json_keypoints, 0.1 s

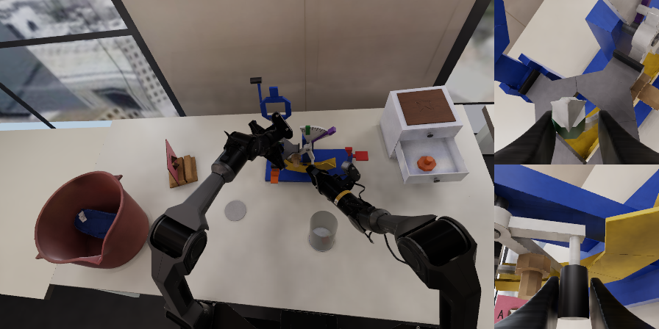R 439 -9 98, 76 59 -26, 0 -41 -91, 19. L 481 98 190, 56 -25 -79, -74 -59 -34, 33. Camera -6 1 892, 50 22 -84, 12 -98 -18
{"right": {"points": [347.3, -79.8, 129.1, 439.0, -1.0, 115.7, 439.1, -17.1, 79.8]}, "left": {"points": [413.8, 127.7, 284.7, 461.8, 82.4, 181.1, 500.7, 113.4, 199.0]}}

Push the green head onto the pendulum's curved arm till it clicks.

{"right": {"points": [346.2, -78.8, 126.3, 437.2, -3.9, 101.8, 437.0, -12.2, 83.6]}, "left": {"points": [402.0, 133.5, 311.4, 453.0, 86.2, 209.9, 491.8, 118.6, 228.7]}}
